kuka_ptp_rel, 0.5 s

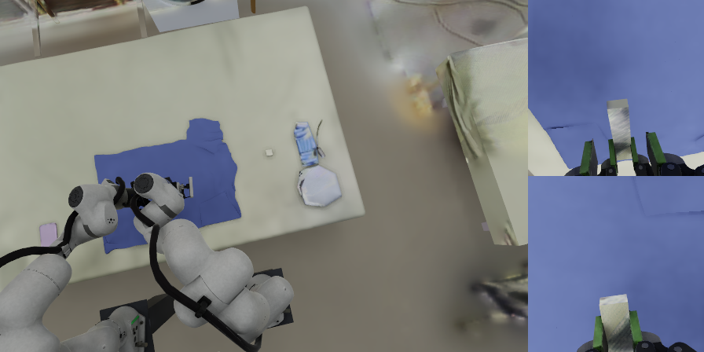R joints 31 17 -1 -124 0 140 121, 491 -29 114, 0 -1 -100, -100 1 0, 22. L joints 6 8 -29 -133 -29 144 -87, 490 53 164, 0 -38 -93, 100 0 0, 47. Camera 257 -378 1449, 17 -4 -98, -22 -98 0

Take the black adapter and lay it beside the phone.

R: PTP_REL {A1 -0.19, A2 0.02, A3 0.16, A4 0.03, A5 -0.15, A6 -0.02, A7 0.10}
R: GRIP(8.1)
L: PTP_REL {A1 -1.10, A2 2.94, A3 -0.05, A4 0.20, A5 0.60, A6 2.98, A7 -0.53}
L: GRIP(47.2)
